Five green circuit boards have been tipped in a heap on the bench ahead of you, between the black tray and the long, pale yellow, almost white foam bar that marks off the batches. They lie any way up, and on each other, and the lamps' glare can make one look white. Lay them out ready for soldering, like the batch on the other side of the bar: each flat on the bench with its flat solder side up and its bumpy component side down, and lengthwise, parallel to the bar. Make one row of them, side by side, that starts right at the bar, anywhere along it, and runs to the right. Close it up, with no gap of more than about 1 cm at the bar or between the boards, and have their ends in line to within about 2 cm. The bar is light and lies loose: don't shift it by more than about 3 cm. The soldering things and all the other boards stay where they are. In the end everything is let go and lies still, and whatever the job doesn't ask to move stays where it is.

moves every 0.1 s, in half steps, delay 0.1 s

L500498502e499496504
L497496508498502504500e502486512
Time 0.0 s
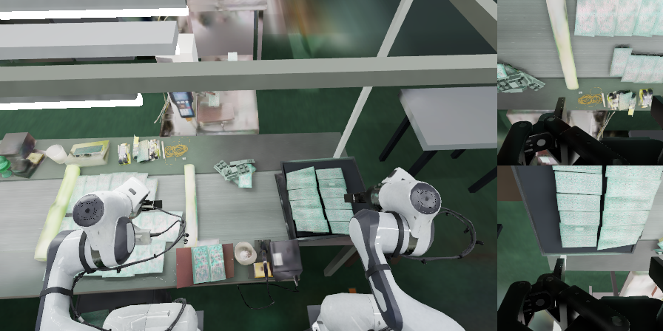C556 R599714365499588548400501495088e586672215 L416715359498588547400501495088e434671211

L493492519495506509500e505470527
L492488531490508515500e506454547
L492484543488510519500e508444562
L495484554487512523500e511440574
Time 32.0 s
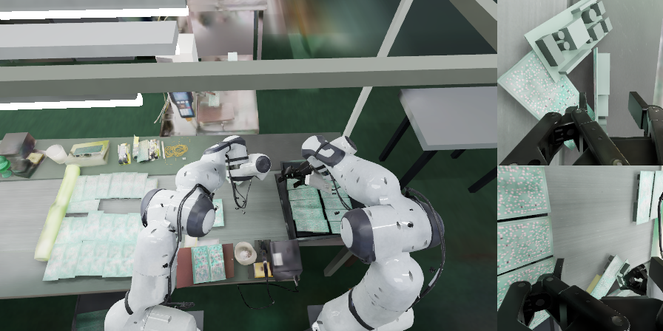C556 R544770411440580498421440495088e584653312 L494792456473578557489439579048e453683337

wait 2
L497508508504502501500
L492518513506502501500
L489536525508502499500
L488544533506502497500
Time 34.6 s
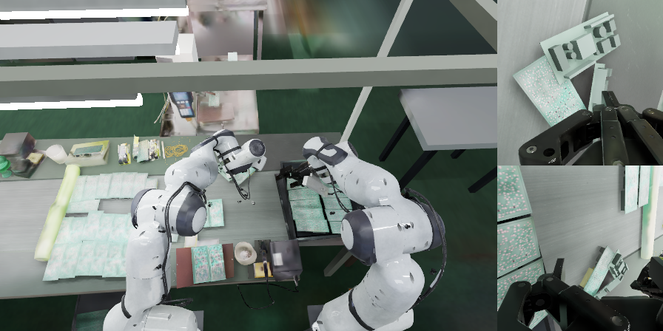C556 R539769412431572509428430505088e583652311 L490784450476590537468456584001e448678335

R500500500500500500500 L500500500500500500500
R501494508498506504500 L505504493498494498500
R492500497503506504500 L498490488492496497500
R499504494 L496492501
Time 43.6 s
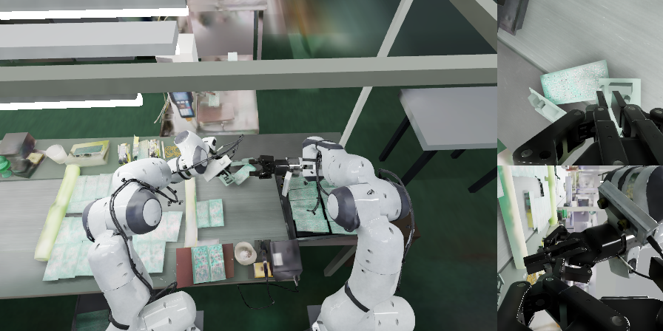C556 R502756424400501501499400500088e584673338 L479786438542590509424541450022e422674332

L471524553492496529540
L469524552492496529540
L469522550492496529538
L474520545492496527529
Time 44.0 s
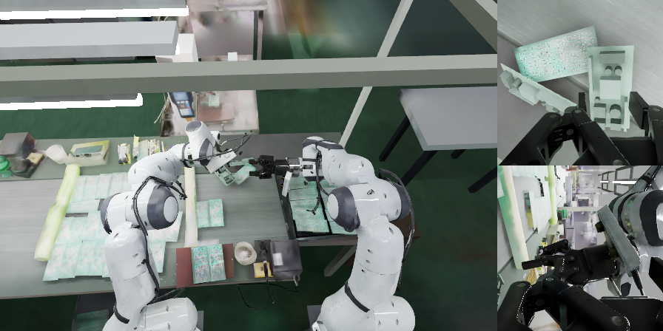C556 R502756424400501501499400500088e584673338 L474790446525597505419524446054e429679337

L484512532496498518519
L487510524498498514510
L483508522496498514500
L485510522496498514500
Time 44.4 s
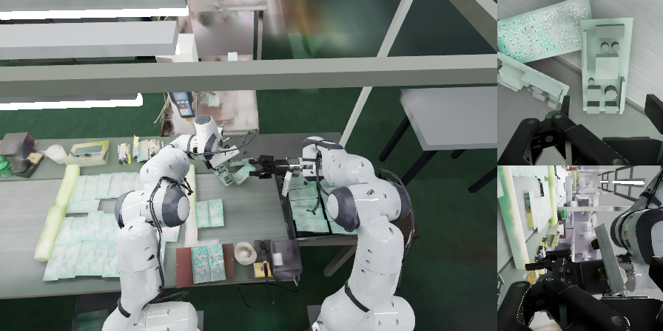C556 R502756424400501501499400500088e584673338 L469794453511599502418510444078e435687342

L495508520497500510500
L492506515499500508500
L493502511499500506500
L497504510
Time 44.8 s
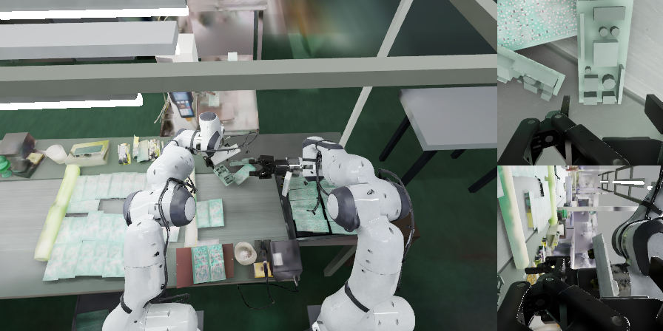C556 R502756424400501501499400500088e584673338 L468795456505600501417504444078e437692345

L497510506499498504500
L495512507499498506500
L499508506
L501500504
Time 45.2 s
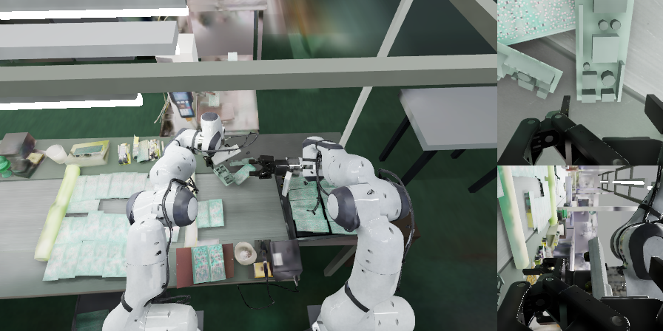C556 R502756424400501501499400500088e584673338 L468797457502600500418502443078e438694346

hold
hold
hold
hold
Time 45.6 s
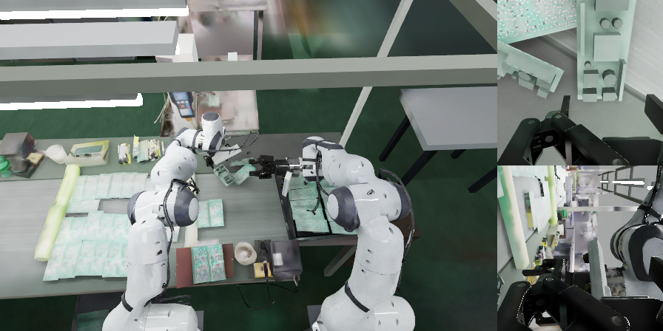C556 R502756424400501501499400500088e584673338 L467797457502600500418502443078e439695346

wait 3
L500514500
L500526500
L500542500
L500544502
L500536502
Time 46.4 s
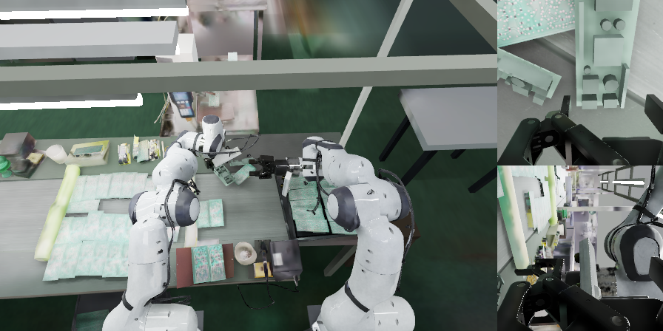C556 R502756424400501501499400500088e584673338 L467804457502600500418501443078e439697347

L499520504
L499516504
L499516504
L502520502
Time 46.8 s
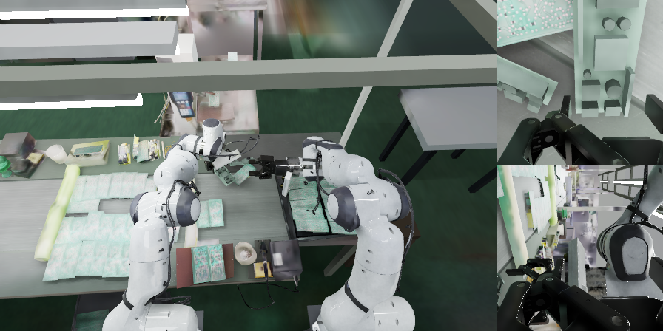C556 R502756424400501501499400500088e584673338 L467807457502600500418501443078e439699348

L501518504
L499516504
L499510504
L501510504
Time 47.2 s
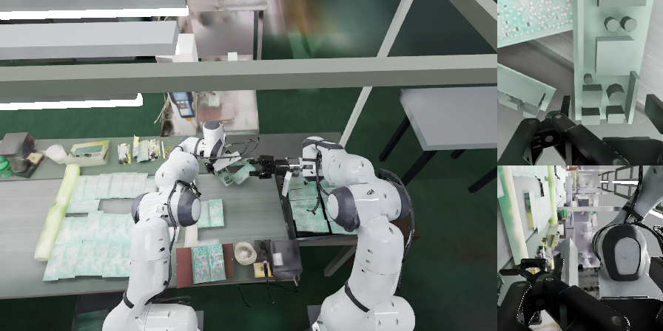C556 R502756424400501501499400500088e584673338 L467811457502600500418502443078e439701348

L502510502
L500510502500500500460
L499506504502500498460
L499500504502500500460
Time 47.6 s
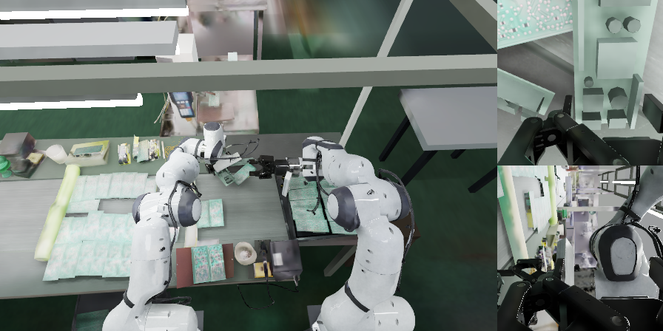C556 R502756424400501501499400500088e584673338 L467812457502600500418502443065e439702348

L500500500500500500460
L500500498500500500460
L500500498500500500460
L500500500500500500460
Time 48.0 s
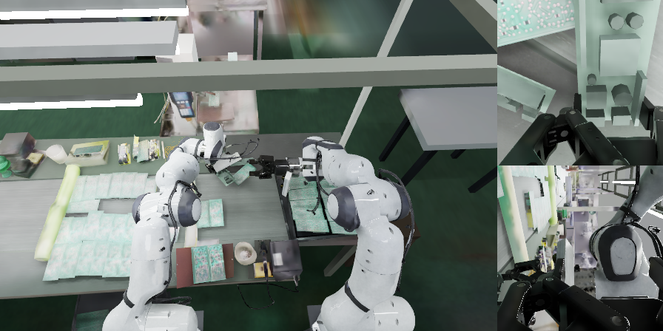C556 R502756424400501501499400500088e584672338 L467812457502600500418502443058e439702348

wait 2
R506500489 L498484498
R509500477500504500500 L497468494
R518500456 L500442484503502492490
R523496447500508500500 L507432479506504485490
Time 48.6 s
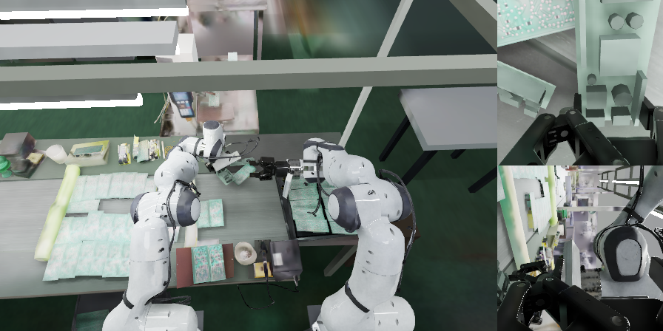C556 R503756420400500503500400500088e585670336 L467806456503600501417503444058e438697347

R519496460 L505452480504504486490
R507498459500506500500 L509462477507506479490
R496500453500506500500 L525458475512508467490
R483500463 L523450465515508462490
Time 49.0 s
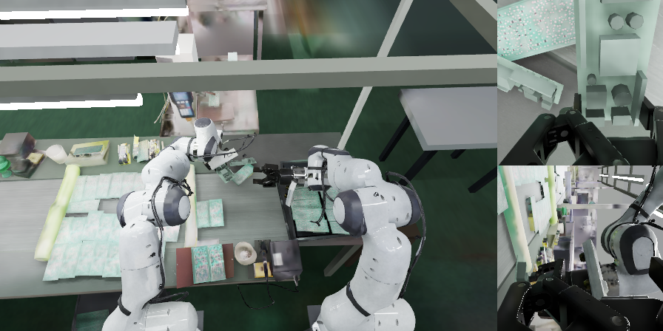C556 R505756411400500507500400500088e585665331 L471796452520598507417521448058e430686341

R474498486 L515454464515510464490
R477498507 L528464469515510462490
R492504503 L528466471515510462490
R504502501 L522460469515510462490
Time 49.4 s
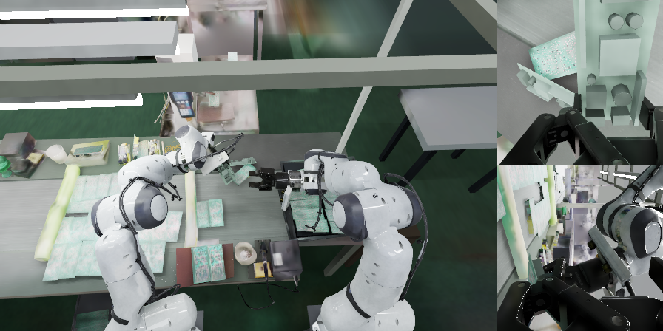C556 R501756410400500508500400500088e584663329 L475787445546588514422547458058e417678334

L522458471515508462490
L524460471515508462490
L526464473515510462490
L526460473515510462490
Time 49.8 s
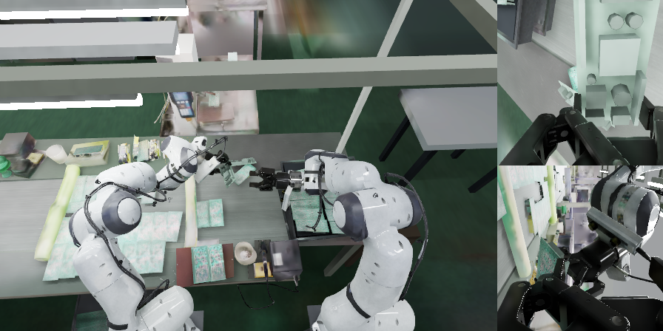C556 R502756410400500508500400500088e584663329 L480779439568571518435570469058e402680329

L523460475513508461490
L522460473513508463490
L524460473515508464490
L524460473515508462490
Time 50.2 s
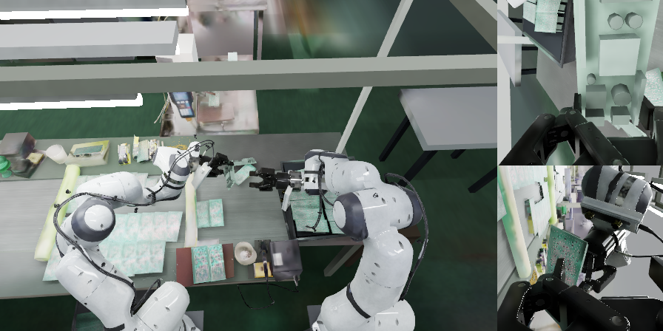C556 R502755410400500508500400500088e584663329 L485770433585549518454587481058e387689325

L522460473515508462490
L520462472515510462490
L519462474513508465490
L514476486507504477490
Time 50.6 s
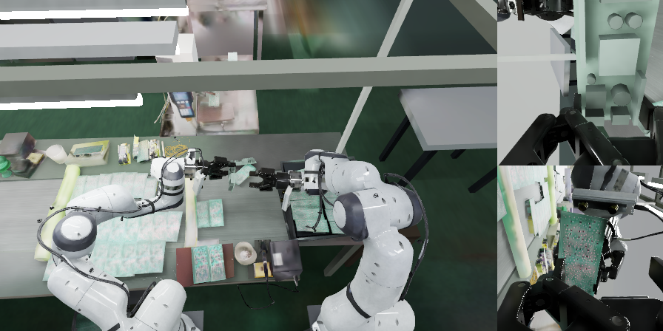C556 R502756410400500508500400500088e584663329 L489763428595526516475597492058e376701322

L511482489506502483490
L512478487506504483490
L510480487505504480490
L503490490504502484490
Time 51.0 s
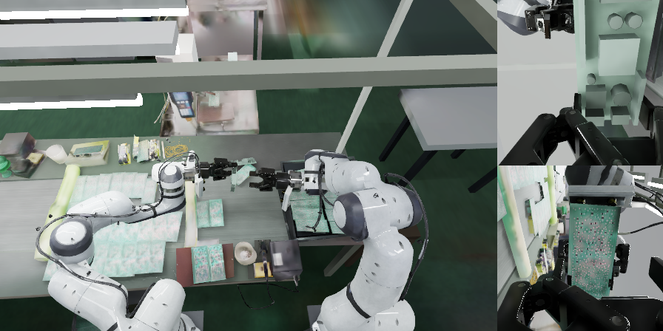C556 R502756410400500508500400500088e584663329 L492758424599510513490599497058e372711320

L505488495504502488490
L507488493503502490490
L505488493503502490490
L505490493504502488490
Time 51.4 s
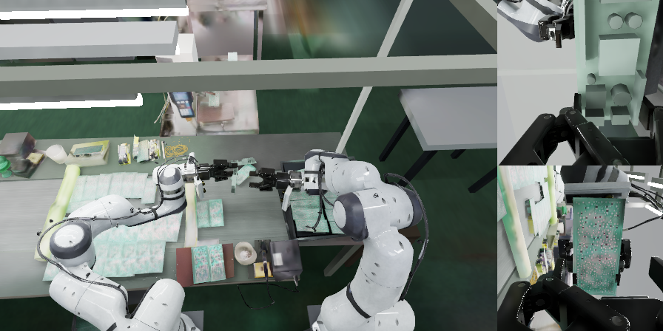C556 R502756410400500508500400500088e584663329 L493756422599503512497600501058e370716320

L505492495504502488490
L502496498501500494490
Le502496502
hold
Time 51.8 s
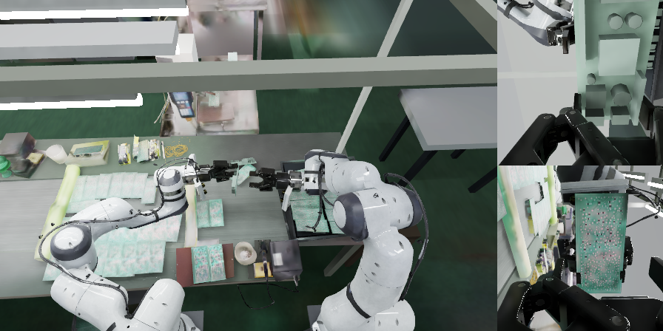C556 R502756410400500508500400500088e584663329 L494755422599499511501600502058e369719319

hold
hold
hold
hold
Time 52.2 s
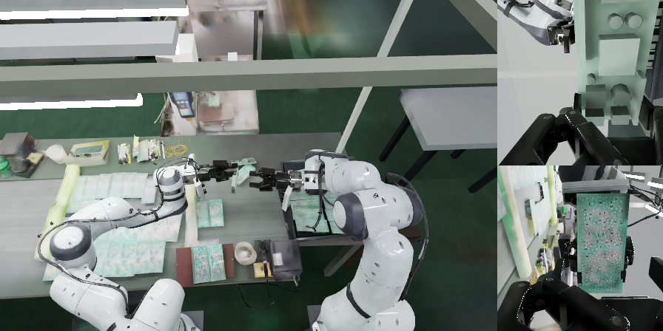C556 R502756410400500508500400500088e584663329 L494755421599499511501600502058e369718319

hold
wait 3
R490500501
R478500501
R459500505500502502500
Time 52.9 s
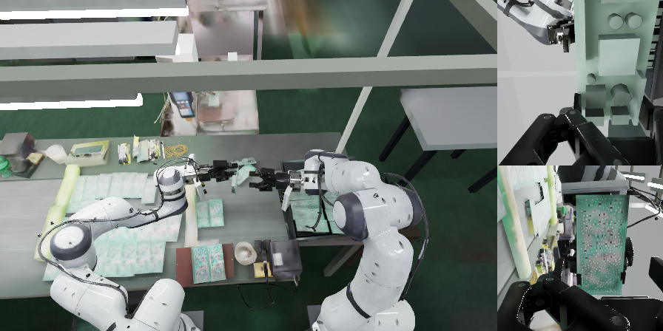C556 R500755409400501507499400500088e584664329 L494755422599499511501600502058e370718319

R447502507
R447504507
R455502508
R473500509
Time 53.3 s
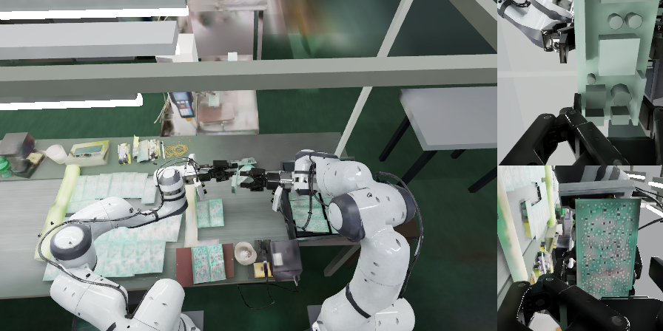C556 R490755410400500508500400500088e581665330 L494755422599499511501600502058e370717319

R485502506 Le504488502
R496502503500502502460 Le505486505
R498502504500500502460
R498502502500500502460
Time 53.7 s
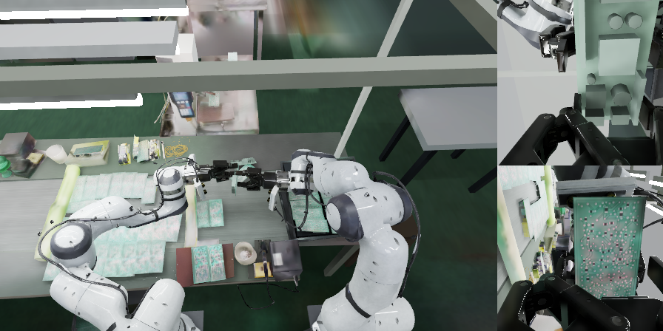C556 R488755410400500509500400501075e580665330 L494755422599499511501600502058e370716320

R500500502500500502460
R500500500500500500460
R500502500500500500460
R500502500500500500460 L500498500500500498531
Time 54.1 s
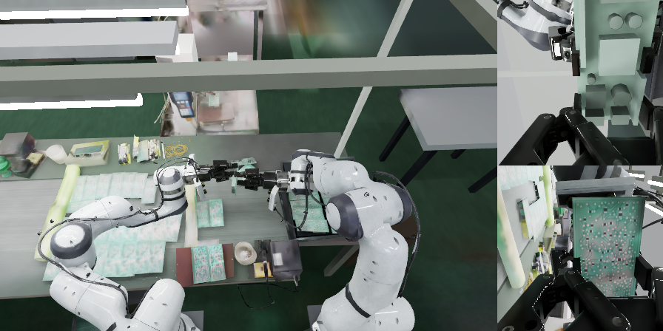C556 R488755411400499508501400501057e580665331 L494755422599499511501600502058e370716320

R500502500500500500460 L500498500500500498531
L500498500500500498531
L498502502500500502522
R512500500500500498490 L488502502500500502513
